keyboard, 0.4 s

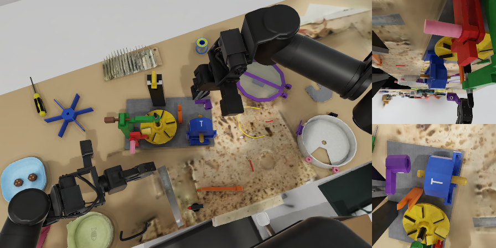R 33 666 353, -36 93 0, -91 -35 -22, 8. L -106 717 140, 87 34 37, 33 -94 9, 28. Camera 822, 0 93 36, 100 0 0

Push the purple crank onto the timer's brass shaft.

R> a12 f45 w13 k3 e8 j8 x8
